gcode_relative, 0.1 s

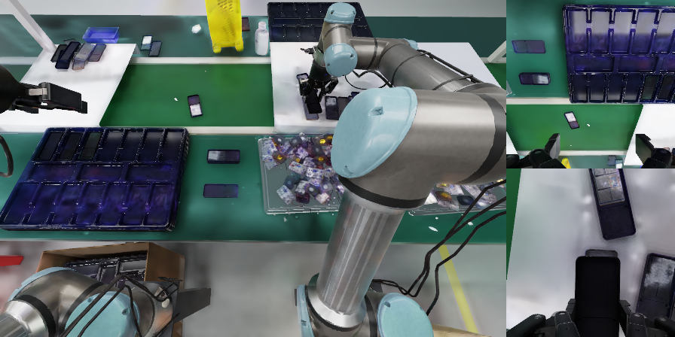R 714 -229 120, 0 0 -100, 10 -100 0, 52. L 374 370 436, 49 1 -87, -1 100 0, 88. Camera 77 2 762, 46 0 -89, 0 -100 0

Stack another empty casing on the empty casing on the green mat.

T1 G91 G1 X-19.4 Y19.8 Z0.1 A0.0 B0.1 C-5.4 S12.1
